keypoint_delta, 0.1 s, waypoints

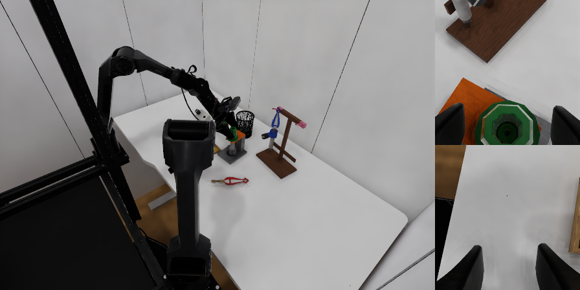R -141 646 605, -42 82 38, 68 1 74, 36. L 65 568 716, 61 76 -23, -35 0 -93, 56. Camera 696, 0 67 75, 100 0 0

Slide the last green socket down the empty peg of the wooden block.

R500501499497499500504499506 L500500500513500537485500462
